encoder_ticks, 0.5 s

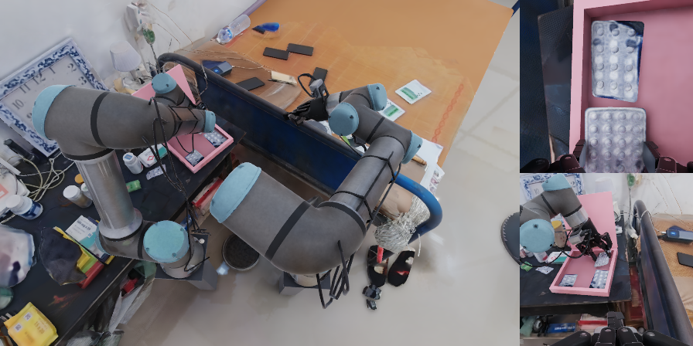R joints 55 -106 122 -89 -42 81, 438 -120 267, 26 72 -65, 86 -47 -18, 1. L joints 84 -69 120 -154 -99 -57, 565 252 31, 21 -18 -96, -74 61 -27, 63. Camera -196 -50 1042, 47 1 -88, 6 -100 2
2674,843,3437,1034,1567,2972,1,3002,1260,3408,299,919,1397,63

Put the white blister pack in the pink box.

2674,843,3437,1034,1567,2972,0,3001,1270,3408,288,920,1395,23
